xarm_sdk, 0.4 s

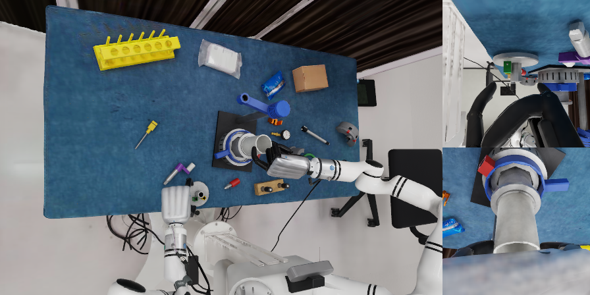R 403 12 192, 49 16 -86, -28 96 2, 55, tips -13 90 128, -28 134 148, -26 72 85, -38 80 64, -56 81 57. L 254 189 56, 8 -86 -50, 100 9 1, 60, tips 28 87 122, 48 141 139, 41 79 83, 54 82 67, 68 86 54. Camera 345 507 967, 6 -42 -91, -1 -91 42
right.set_servo_cartesian([402.7, 11.9, 191.6, 178.4, 31.1, -164.7])
right.set_gripper_position(477)
right.move_thumb(-13.4, 89.8, 127.8)
right.move_index(-28.5, 134.4, 147.9)
right.move_middle(-25.8, 71.6, 85.4)
right.move_ring(-37.6, 79.9, 64.4)
right.move_little(-55.7, 81.0, 57.0)
left.set_servo_cartesian([254.3, 189.2, 56.1, 179.3, 60.3, 94.7])
left.set_gripper_position(524)
left.move_thumb(28.1, 87.1, 122.4)
left.move_index(48.1, 141.5, 138.6)
left.move_middle(40.6, 79.3, 83.0)
left.move_ring(53.7, 82.0, 66.9)
left.move_little(68.0, 85.6, 54.2)

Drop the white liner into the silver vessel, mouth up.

right.set_servo_cartesian([402.7, 11.8, 177.0, 178.3, 31.3, -164.7])
right.set_gripper_position(72)
right.move_thumb(-13.4, 89.6, 128.0)
right.move_index(-28.5, 133.9, 147.8)
left.set_servo_cartesian([254.3, 189.1, 56.2, 179.3, 60.2, 94.5])
left.set_gripper_position(589)
left.move_thumb(27.8, 87.9, 121.7)
left.move_index(48.2, 140.7, 138.6)
